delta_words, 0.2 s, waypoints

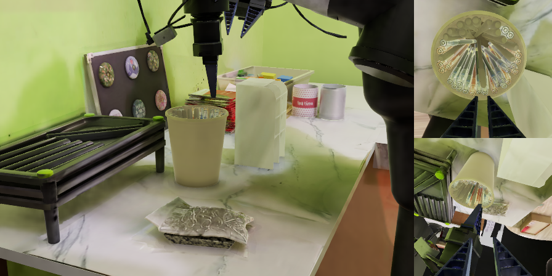R 61 83 1106, -25 83 -51, 97 20 -15, 28. L 12 195 1010, 3 100 1, 6 -1 100, 14. Camera 383, 0 28 96, 100 -1 0

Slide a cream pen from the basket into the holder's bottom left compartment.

R right 0 open 1 L right 2 down 7 ccw 1 open 1
